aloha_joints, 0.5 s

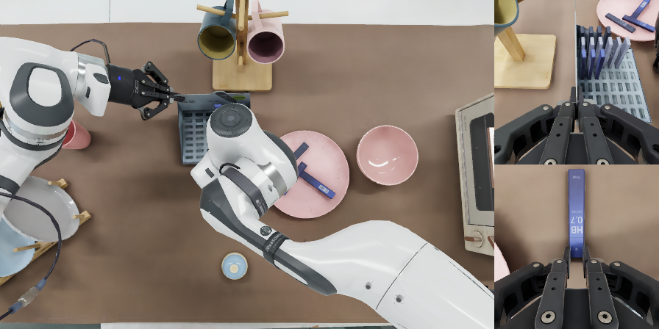R joints 18 38 25 -87 -4 112 -133, 484 32 16, -26 2 -96, 7 100 0, 18. L joints -1 29 -12 -91 -52 117 108, 681 155 130, 1 -77 -63, -100 -1 0, 3. Camera 439 -1 854, 12 0 -99, -1 -100 0
[-0.024, 0.513, -0.212, -1.594, -0.908, 2.038, 1.886, 0.04, 0.308, 0.655, 0.429, -1.522, -0.070, 1.953, -2.328, 0.20]

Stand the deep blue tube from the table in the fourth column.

[-0.023, 0.520, -0.206, -1.585, -0.894, 2.026, 1.877, 0.00, 0.355, 0.425, 0.423, -1.701, -0.200, 2.082, -2.283, 0.00]
